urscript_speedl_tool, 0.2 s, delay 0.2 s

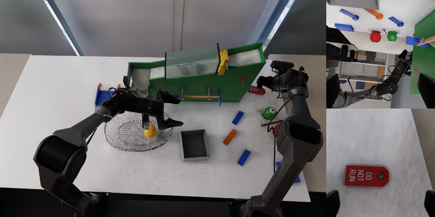R 489 774 513, 13 88 45, 97 -2 -24, 99. L 39 663 324, 90 44 1, -6 10 99, 95. Camera 875, -2 89 46, 100 2 0

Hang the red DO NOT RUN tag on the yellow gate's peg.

speedl(in_tool([-0.013, -0.008, 0.025, 0.04, -0.04, 0.01]), a=5) # right
rq_move(0) # right
speedl(in_tool([0.000, 0.000, 0.000, 0.00, 0.00, 0.00]), a=5) # left
rq_move(12) # left
